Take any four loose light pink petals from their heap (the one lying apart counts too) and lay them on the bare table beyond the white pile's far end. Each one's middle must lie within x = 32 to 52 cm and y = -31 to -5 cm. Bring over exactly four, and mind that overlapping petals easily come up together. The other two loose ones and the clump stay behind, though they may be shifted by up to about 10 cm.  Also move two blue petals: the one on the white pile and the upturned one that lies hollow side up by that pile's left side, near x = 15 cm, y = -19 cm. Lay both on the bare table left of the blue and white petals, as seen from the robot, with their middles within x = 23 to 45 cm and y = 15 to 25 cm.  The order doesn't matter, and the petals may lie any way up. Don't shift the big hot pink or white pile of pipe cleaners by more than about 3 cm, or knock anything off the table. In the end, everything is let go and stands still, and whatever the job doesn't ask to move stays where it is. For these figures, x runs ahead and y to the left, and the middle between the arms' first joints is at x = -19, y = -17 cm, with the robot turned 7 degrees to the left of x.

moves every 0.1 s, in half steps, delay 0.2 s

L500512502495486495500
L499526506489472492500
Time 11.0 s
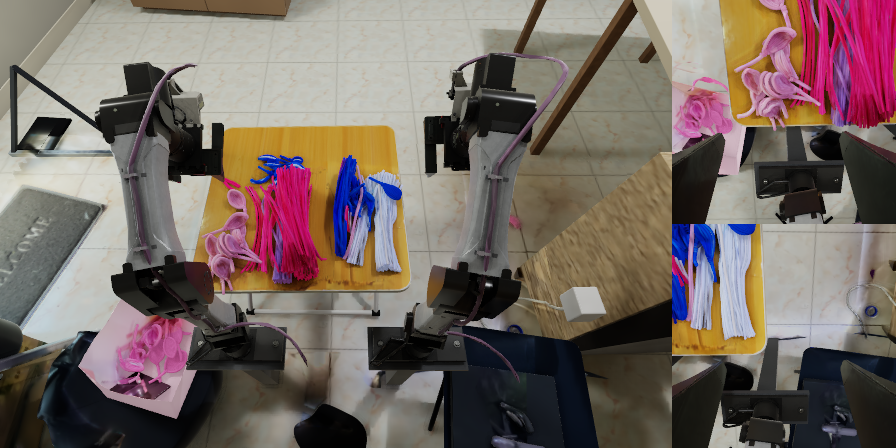C560 R557656363506588548600498492087 L430654369503590544600497500087

L497536507486460489500
L496540509486452489500
L496538511488448489500
L495534513490446490500
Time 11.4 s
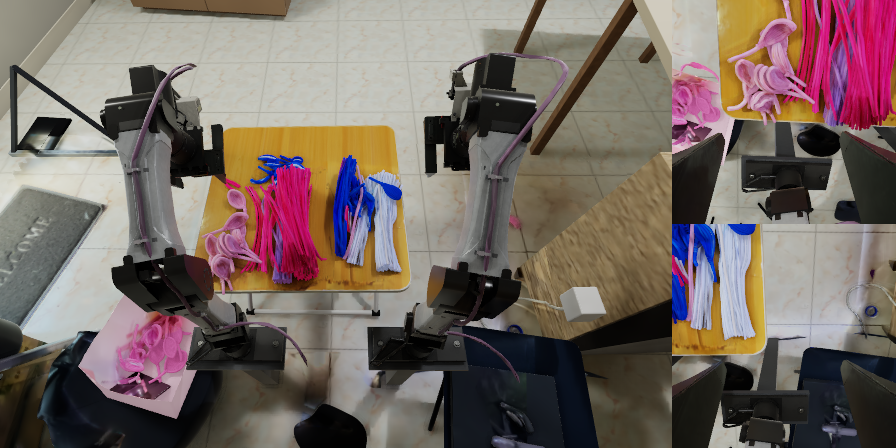C560 R557656363506588548600498492087 L429660369501593537599493515087

L495534513489444492500
L495536513489444492500
L495536515491444494500
L495538515491444494500
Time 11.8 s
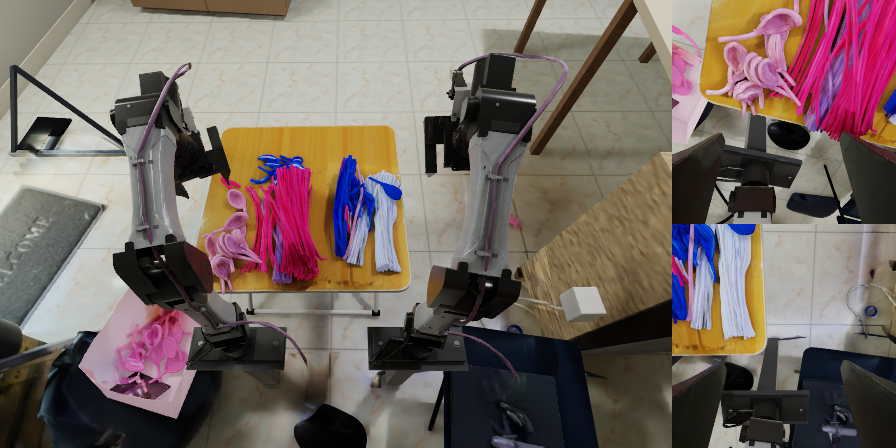C560 R557656363506588548600498492087 L428666370497596529591491540087

L495538513493444497500
L497538514492442498500
L497536516494442499500
L497536518494442501500
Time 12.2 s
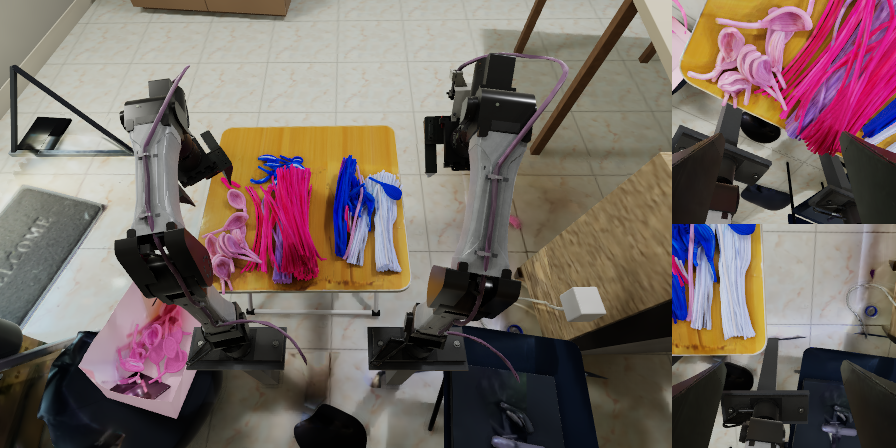C560 R557656363506588548600498492087 L427673370493597521577492563087

L497538516493444503500
L497538516495444503500
L497538516495444505500
L497538516497442506500
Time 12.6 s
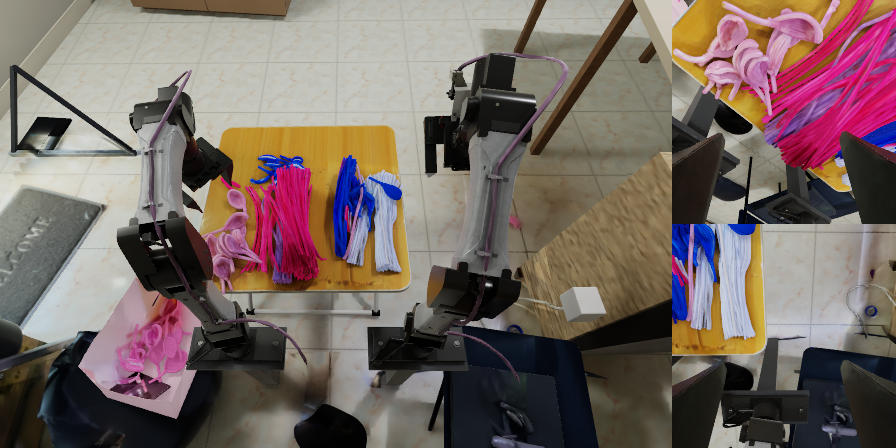C560 R557656363506588548600498492087 L426679371489598514560496580087

L497538516497442507495
L495538515496442509495
L495538517498444512490
L495540517498444512493
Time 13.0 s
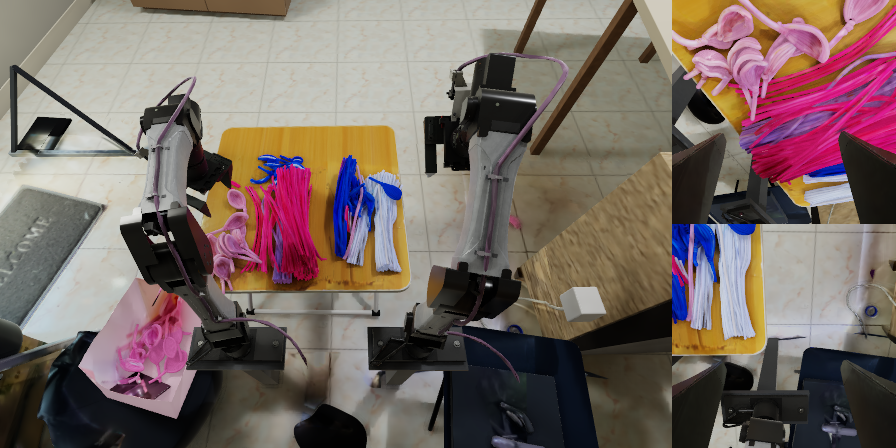C560 R557656363506588548600498492087 L426686371484599505533501594083

L493540517500444512487
L493540517499442514491
L493540515501444516483
L495540515500444518488
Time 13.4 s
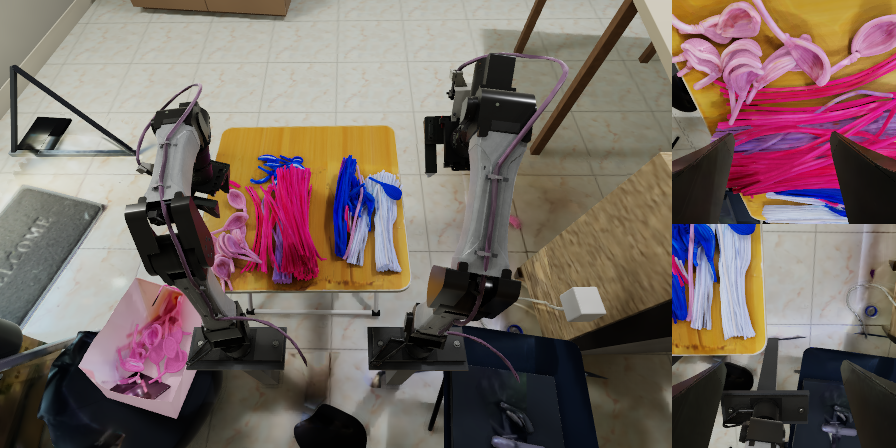C560 R557656363506588548600498492087 L425692372479598496506505600067

L493540515502444519478
L491540517502444519484
L489544514502444521476
L489546514504450521485
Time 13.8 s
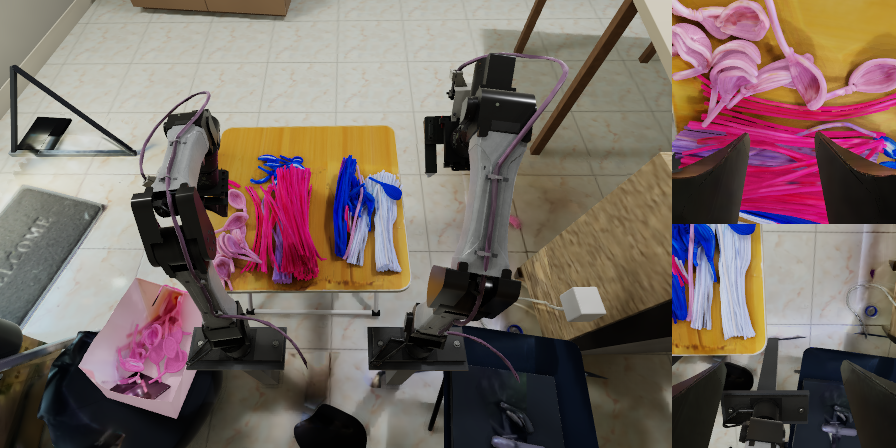C560 R557656363506588548600498492087 L425698373475596488479507598040

L490536510504460519492
L488530508503472515491
L489524506504480511491
L489524504502486509495
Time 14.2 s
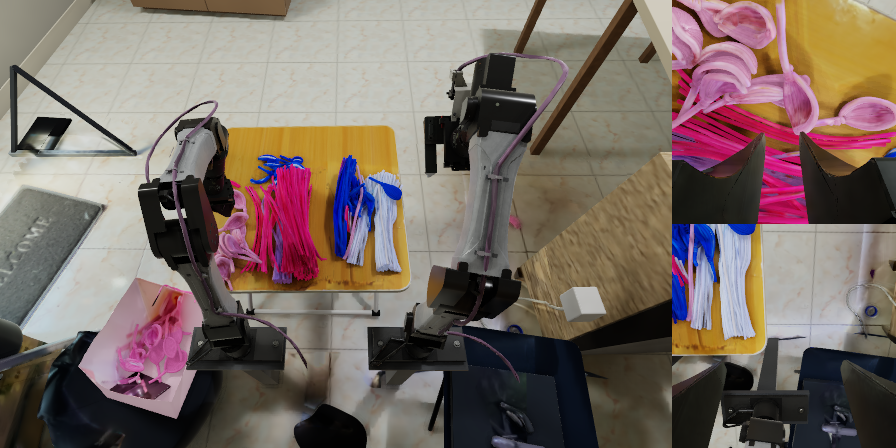C560 R557656363506588548600498492087 L424704373471594482459505591022

L491522502500488508500
L489522502500490508500
L489522502500490508500
L489522502500492508500
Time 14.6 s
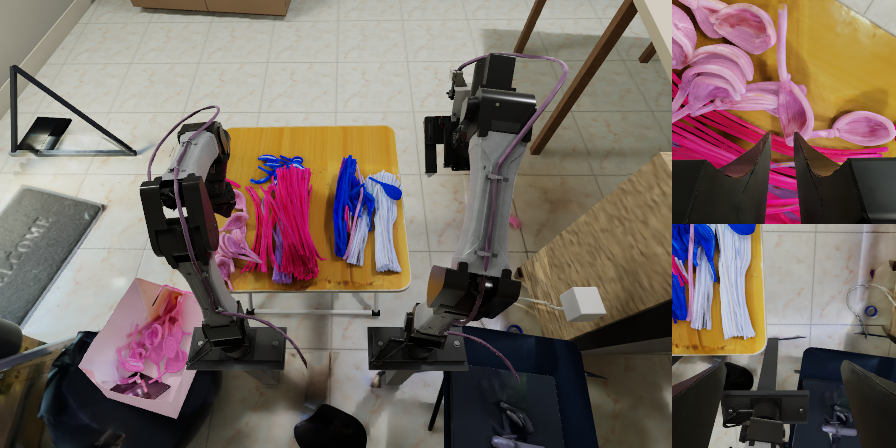C560 R557656363506588548600498492087 L424708373470593481453503588016

L489516502501494506500
L491510502501496506500
L493506503501496506500
L493504503
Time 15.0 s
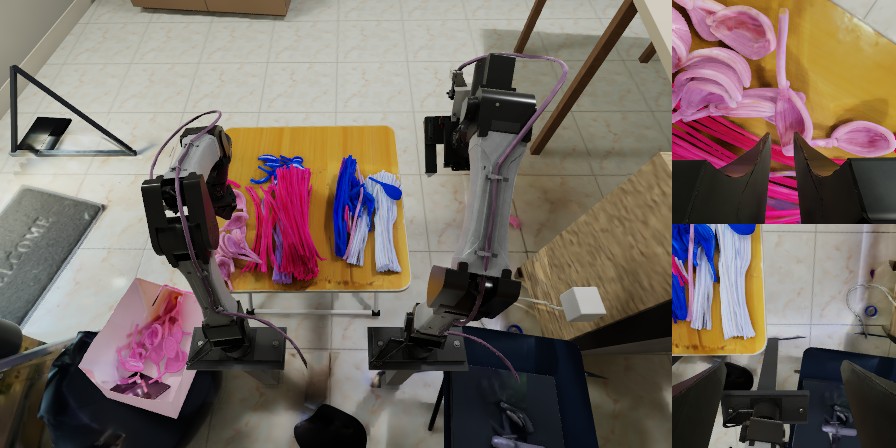C560 R557656363506588548600498492087 L424710373469593480451502587016

L493504503
L493504503
L496504501
L496504499
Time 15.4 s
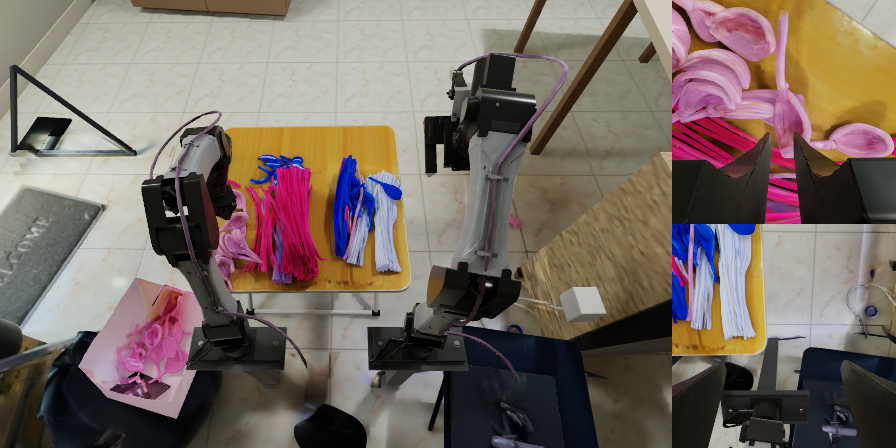C560 R557656363506588548600498492087 L423710373468593480450501587016

hold
hold
hold
hold
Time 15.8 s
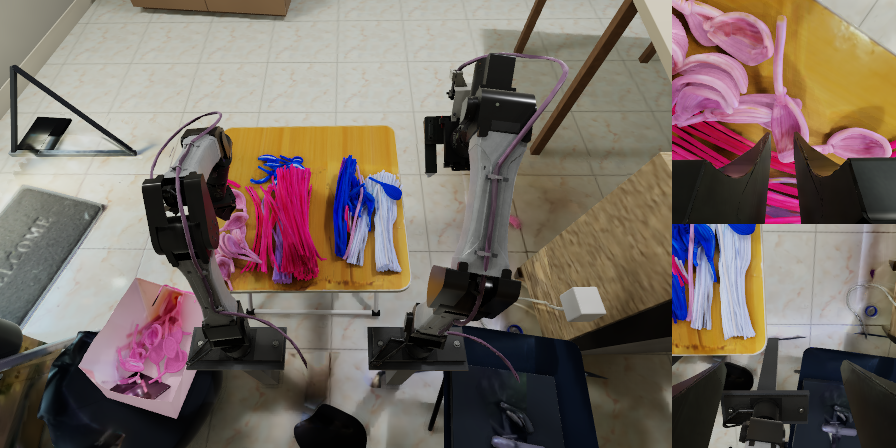C560 R557656363506588548600498492087 L422710373467592480450501586016

L486514489
L473524481
L474520477
L472512478
L476508485502506498500
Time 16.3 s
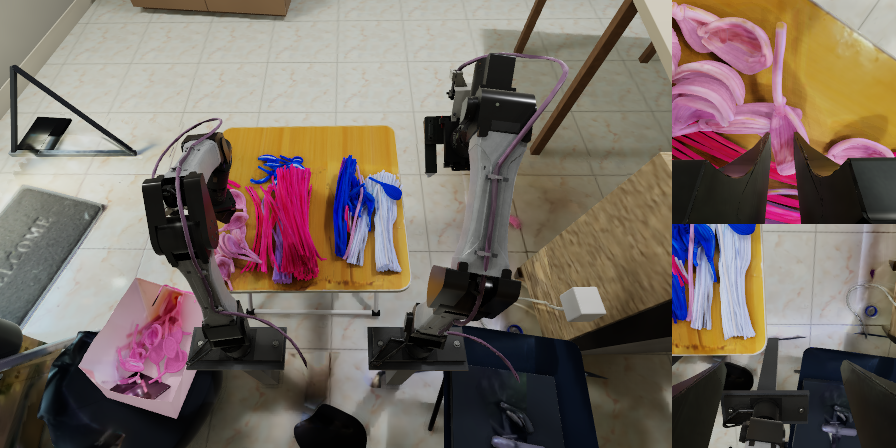C560 R557656363506588548600498492087 L421715372467592479449501586016

L480506486502506498500
L482500488502506498500
L485494493504506499500
L487492495504504501500
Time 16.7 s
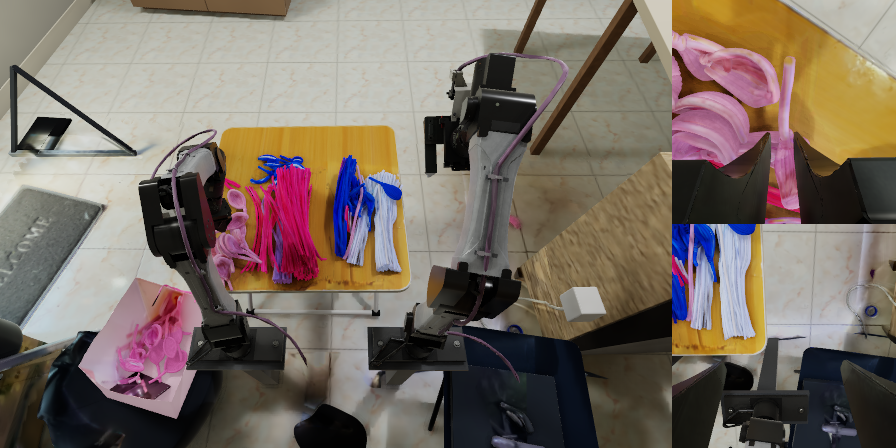C560 R557656363506588548600498492087 L418720369467592478449503586016

L488492498
L488494500504504501500
L486496497
L488494498
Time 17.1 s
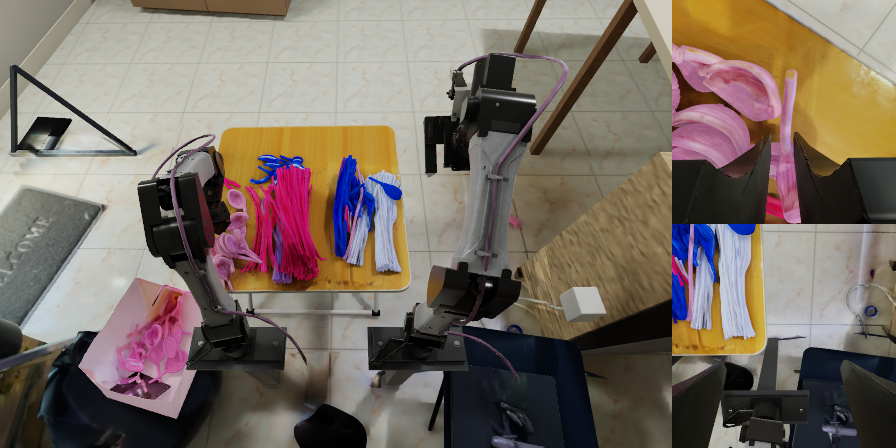C560 R557656363506588548600498492087 L417722368467592478449503586016

L493490497
L494488499
L494486501
L494486501
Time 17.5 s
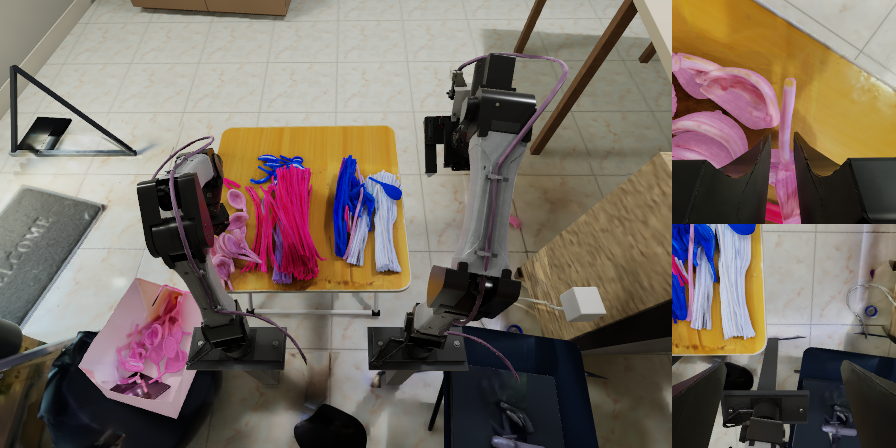C560 R557656363506588548600498492087 L416723367467592478450503586016

L494486501
L496486501
L497488504
L498492502
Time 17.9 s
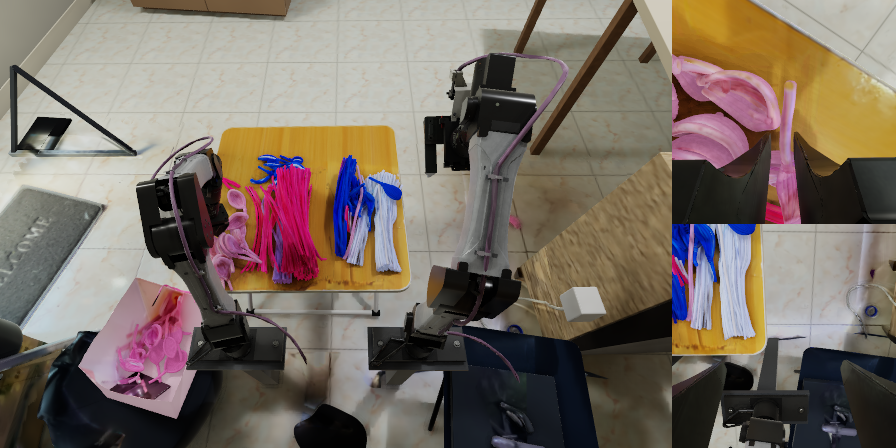C560 R557656363506588548600498492087 L415722367467592478450503587016

L500496502
hold
hold
hold
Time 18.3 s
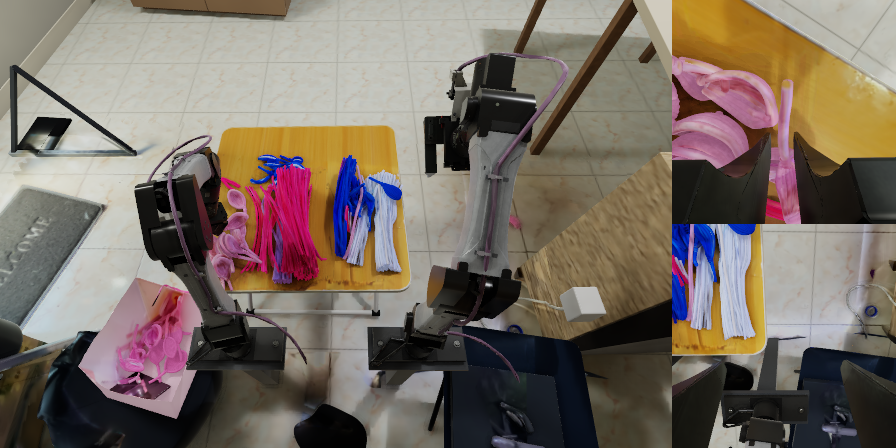C560 R557656363506588548600498492087 L415721367467592480451502587016

L500500500502500500495
L500500500502500500495
L500500500500500500495
L500500500500500500495
L500500500500500500495
L500500500500500500495
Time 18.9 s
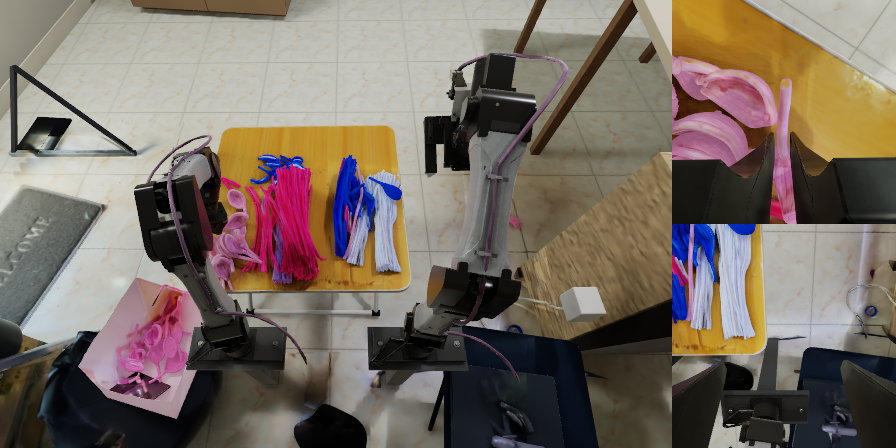C560 R557656363506588548600498492087 L415721368467592480451501587009

L500502500500500500495
L500502500500500500495
hold
L500500498498500500507
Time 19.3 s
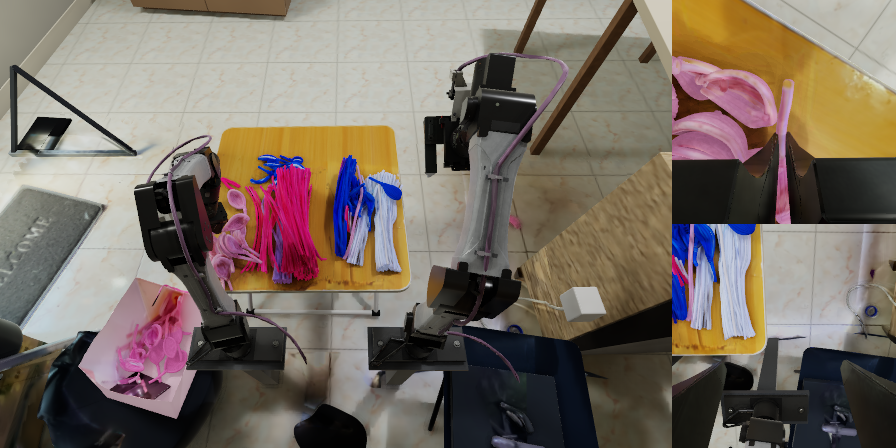C560 R557656363506588548600498492087 L415721368467592480451501587004

L502484500
L505468505
L506448509
L504432521508500502500
L503420527512498502500
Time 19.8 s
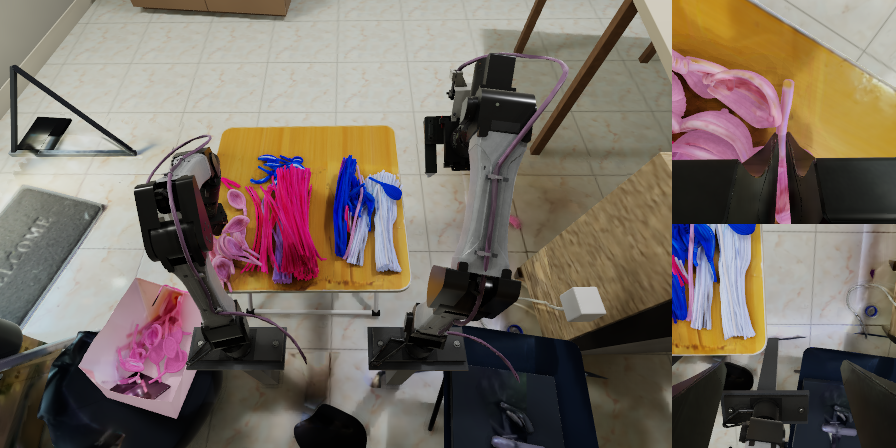C560 R557656363506588548600498492087 L416720366468592477451505587005

L503414525510498502500
L503416525510498502500
L503420525510498502500
L504444523510498502500
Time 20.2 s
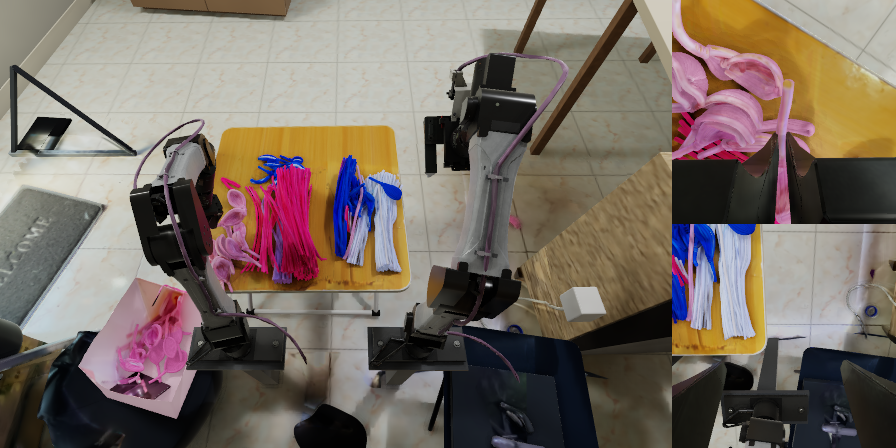C560 R557656363506588548600498492087 L415707366468592476451505587005

L504466521510498502500
L505482517508498502500
L505484515508498502500
L506488513506500501500
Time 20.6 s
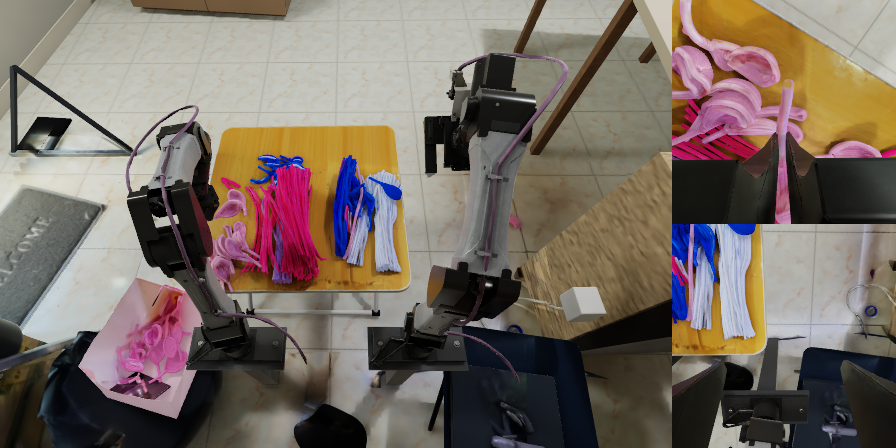C560 R557656363506588548600498492087 L415702367467592478451504587005

L505492507
L501494504
hold
hold
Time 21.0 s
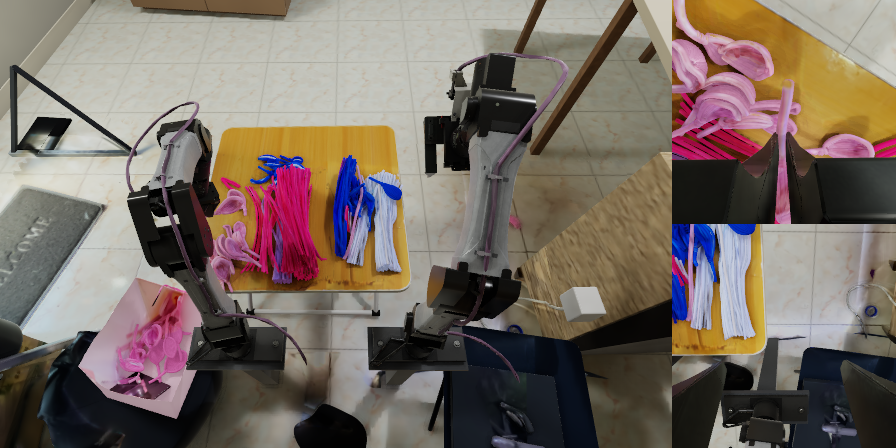C560 R557656363506588548600498492087 L416701369467592480450501587005

hold
hold
L516484513502512492500
L532470527502524488500
L547460540503538482500
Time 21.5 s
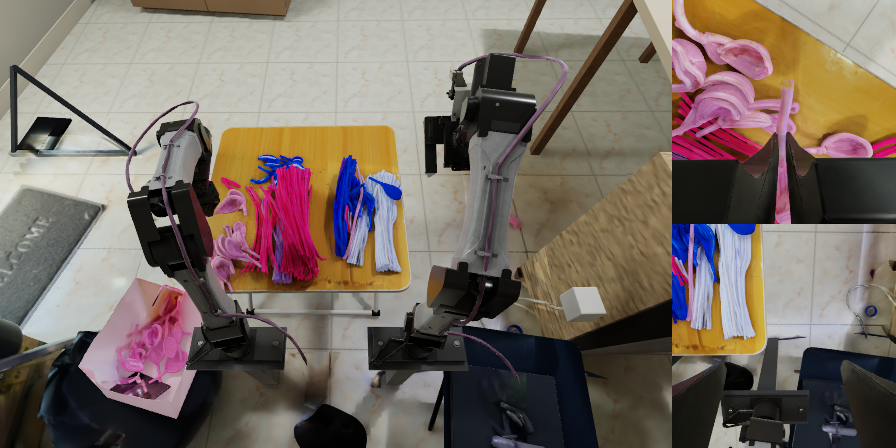C560 R557656363506588548600498492087 L416699369467592480451501587005

L557462544502546478500
L561468544500552478500
L562478547498554477500
L564490547498556479500
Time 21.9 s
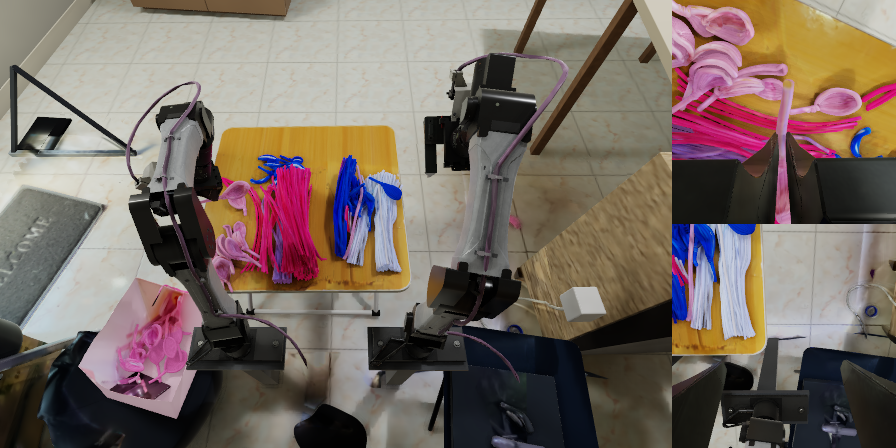C560 R557656363506588548600498492087 L422690376470595492465497594005

L566496548498556481500
L566498548499556484500
L568500550499556484500
L568506550499558485500
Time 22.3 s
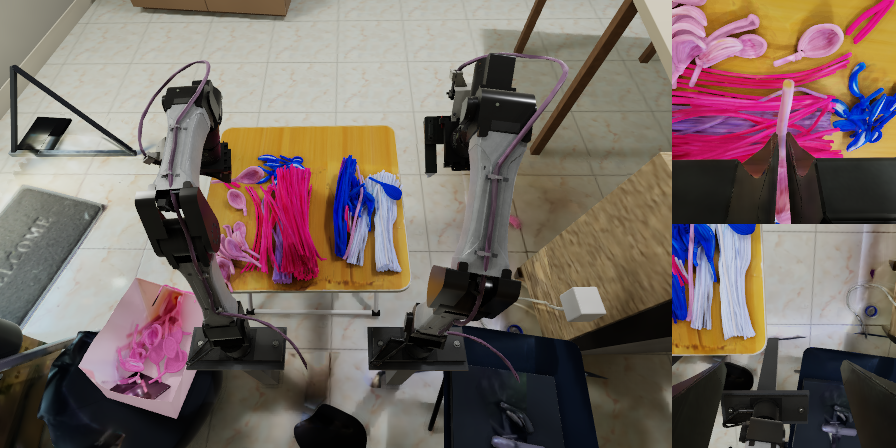C560 R557656363506588548600498492087 L431683385477597504490493599005

L569510552498558487500
L571516553498558489500
L571518553500558492500
L571524553499558494500
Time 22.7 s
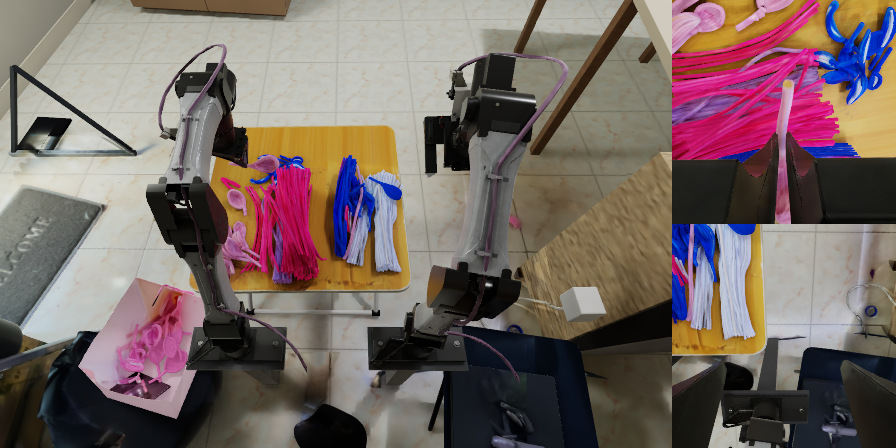C560 R557656363506588548600498492087 L441680394485598515516487598005

L571526555501556494500
L570530557503556496500
L570532557503556496500
L569532556508554500500
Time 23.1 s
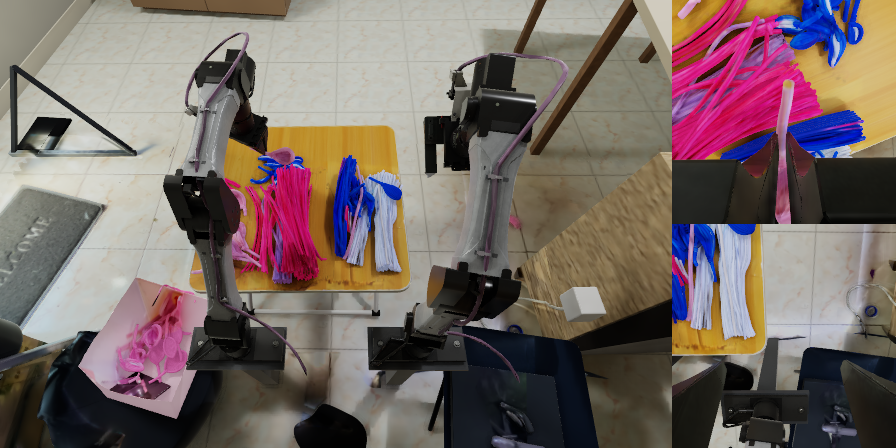C560 R557656363506588548600498492087 L453679405493597524544481588005

L567532556512554500500
L567532556516552501500
L567530556518552501500
L565534553518550503500
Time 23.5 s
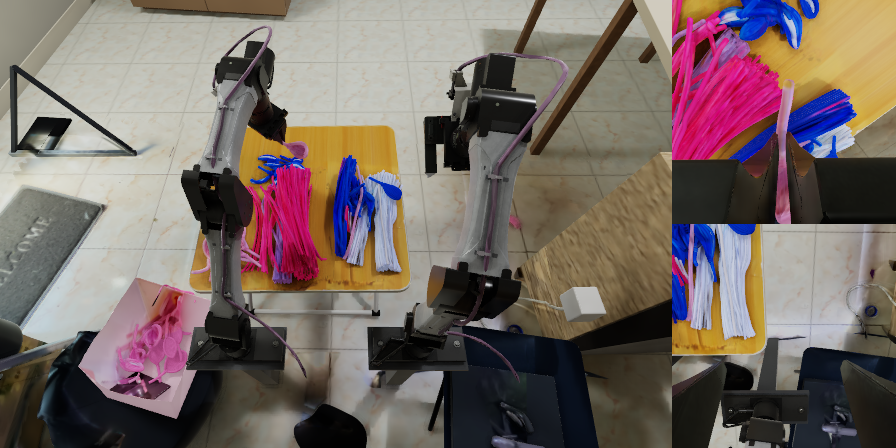C560 R557656363506588548600498492087 L464678415501593536564471572005

L565536553519550506500
L565538553521548508500
L564542549518548512500
L562552547517548516500
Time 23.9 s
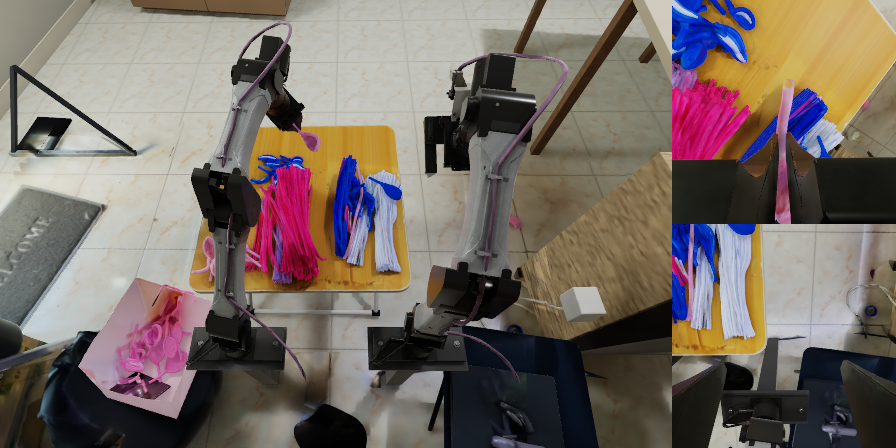C560 R557656363506588548600498492087 L473677424508586550576462553005

L563558551517546516500
L563554551519546518500
L562556549519544518500
L563554553522544521500
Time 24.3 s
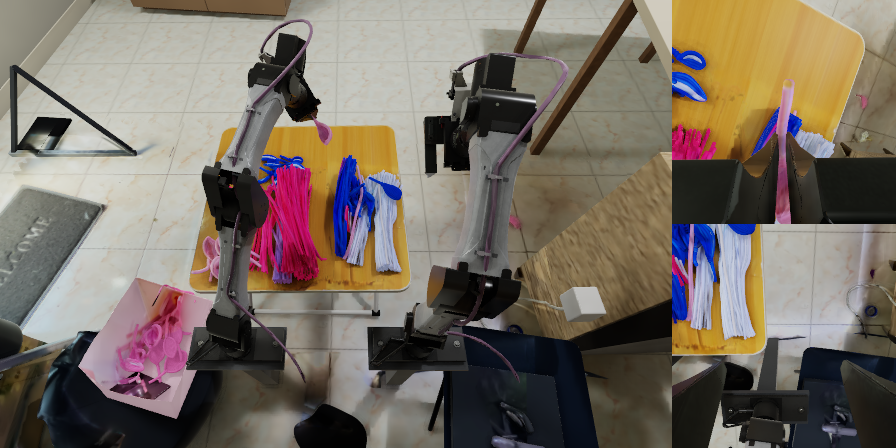C560 R557656363506588548600498492087 L484676433516577562587459528005

L563550551526542521500
L561552551526542523500
L558562546523540527500
L553584543520540532500
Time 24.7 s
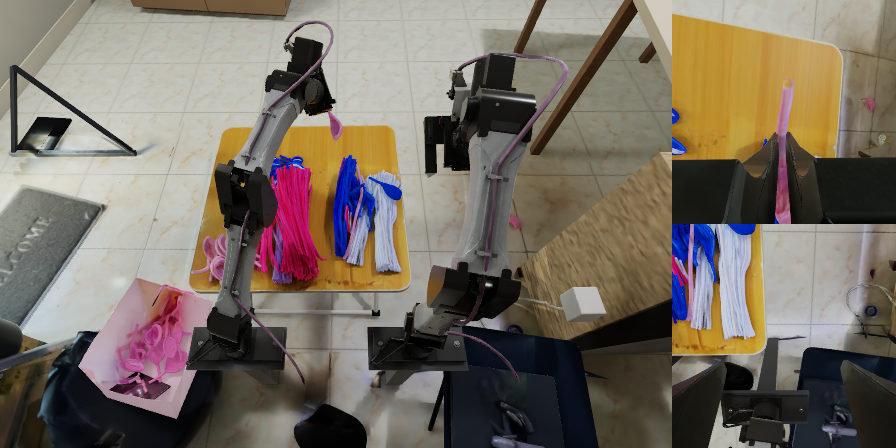C560 R557656363506588548600498492087 L496674443525563574593463501005

L550588544522540535500
L544596537517540540500
L535612529512538543500
L524630523505538546500
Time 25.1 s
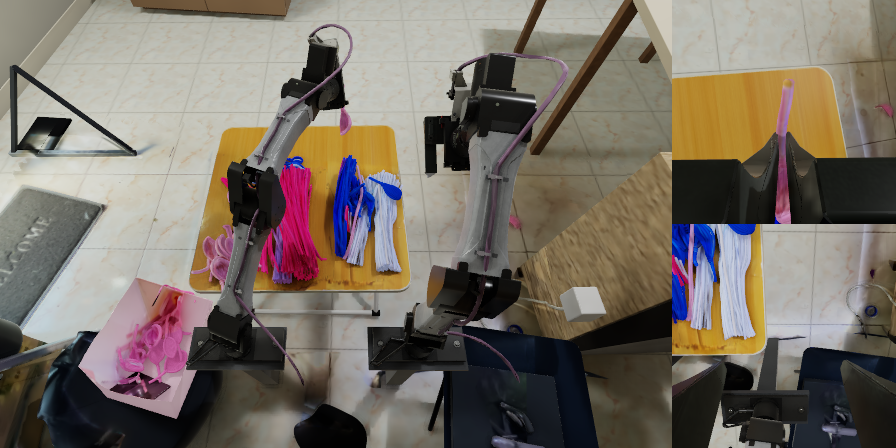C560 R557656363506588548600498492087 L505678449530555578595476480005

L514634513501536545500
L508632510497530538500
L507632507494526531500
L507626505489520524500
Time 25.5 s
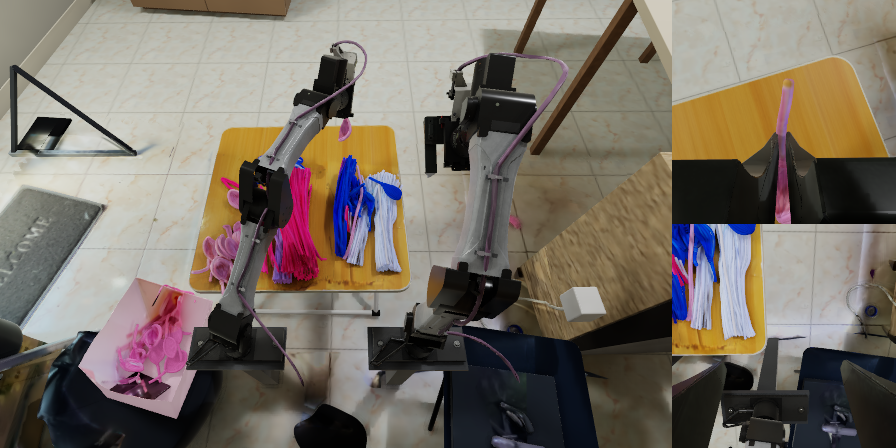C560 R557656363506588548600498492087 L508688452531556577594493467005

L507620503488516518500
L509606504491512513500
L511586504495510507500
L510580502495510507500
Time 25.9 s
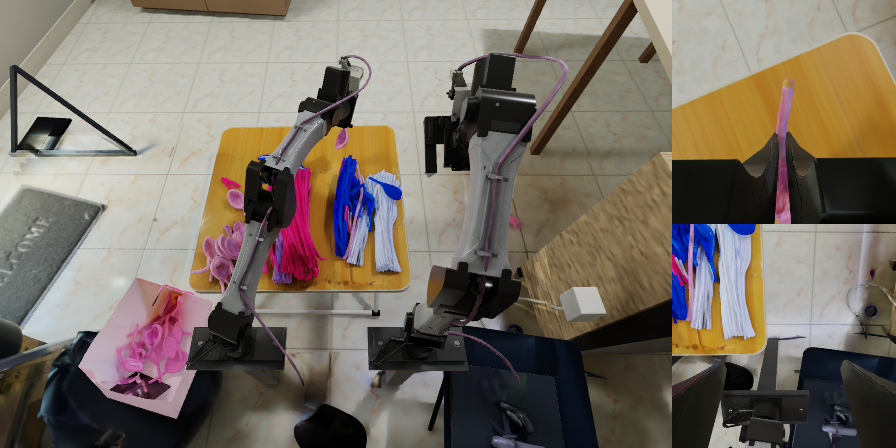C560 R557656363506588548600498492087 L508699453530560574592502461005

L507590495488508508500
L507596495488508508500
L507598497488508508500
L507596497489508506500
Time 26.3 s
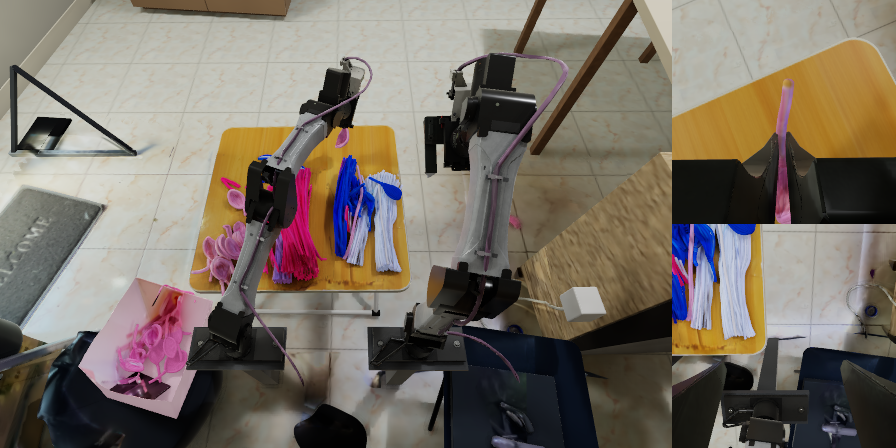C560 R557656363506588548600498492087 L509700455531558575592503460005

L507596497489508506500
L507590497489508506500
L505586493488508508500
L505578493489506506500
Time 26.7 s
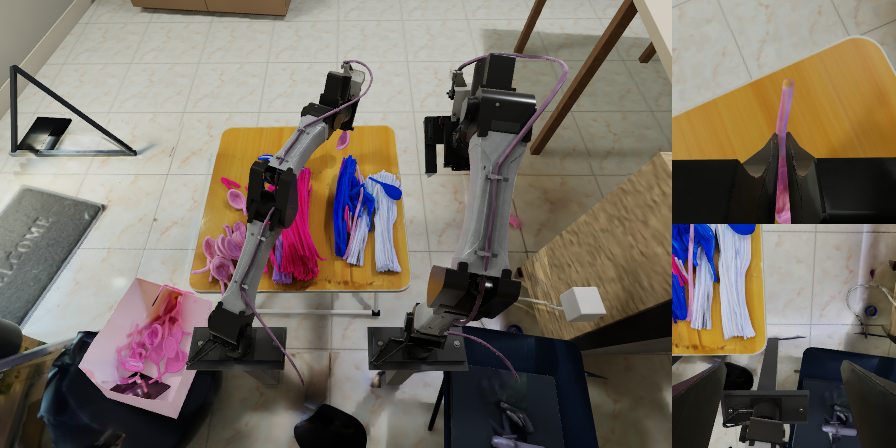C560 R557656363506588548600498492087 L509703456531558575591503460005

L505568495491506506500
L505566495491506506500
L505566495491506504500
L505554495493506505500
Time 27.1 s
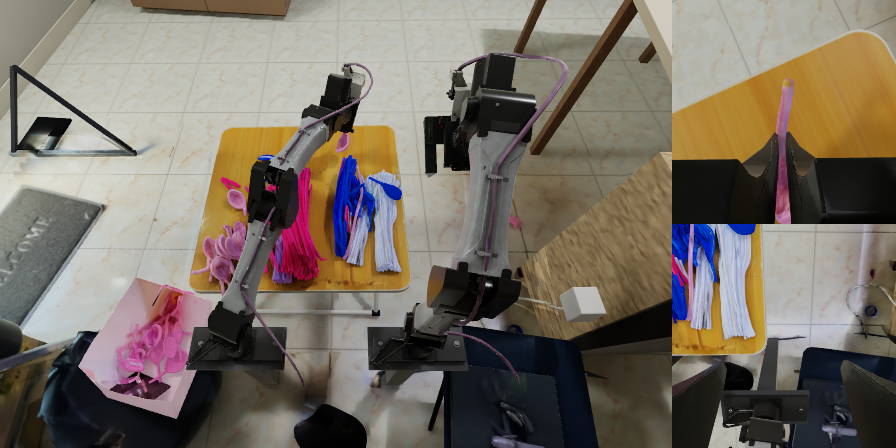C560 R557656363506588548600498492087 L510705455531560574591503459005

L503530496496506501500
L502512498
L500506498
L498508498
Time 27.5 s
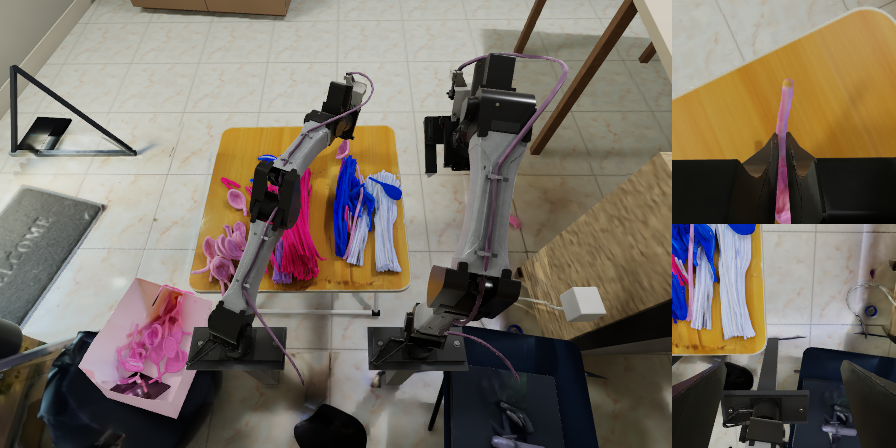C560 R557656363506588548600498492087 L510712455532562571590503457005

L496508497
L496504499
hold
hold
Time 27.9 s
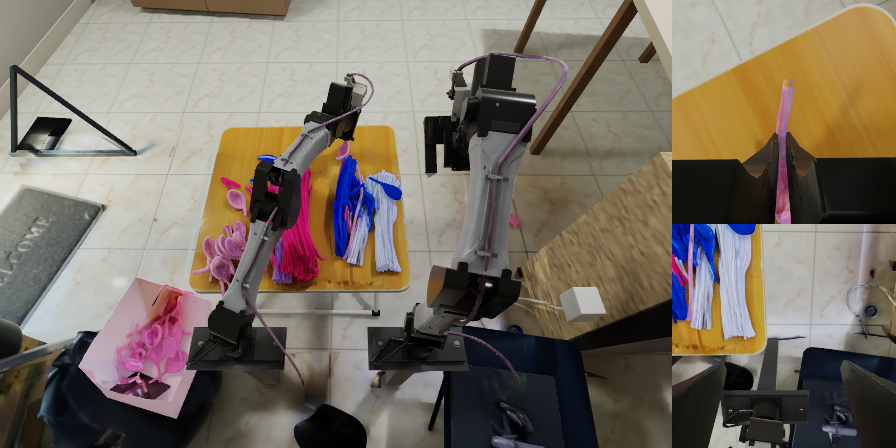C560 R557656363506588548600498492087 L511713455533563571590503456005

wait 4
L498498500500498500514
L498498500500498500513
L498498500500498500508
hold
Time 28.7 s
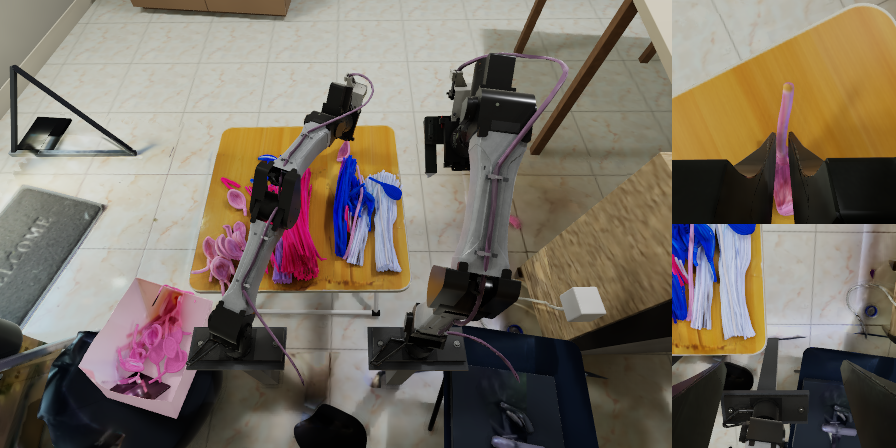C560 R557656363506588548600498492087 L511713455533563571590503456013

hold
hold
L494476489502500502500
L489456475
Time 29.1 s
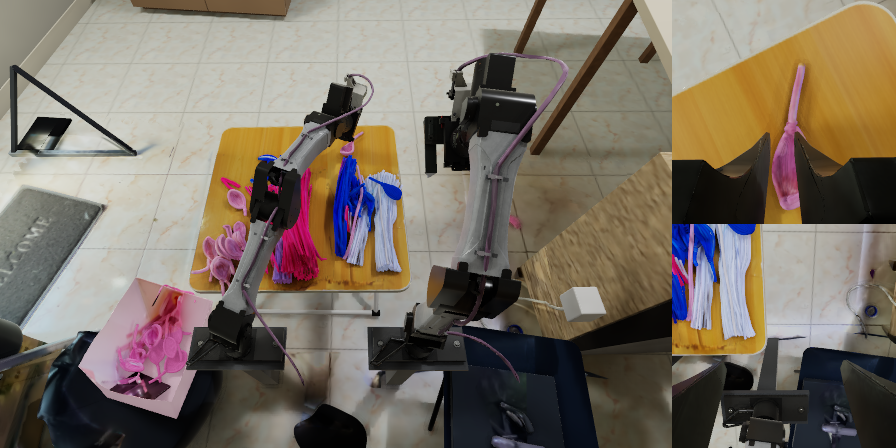C560 R557656363506588548600498492087 L510714454532563570590503456018

L492428460504510513500
L502382460511518518500
L514368462517528526500
L522382461519534530500
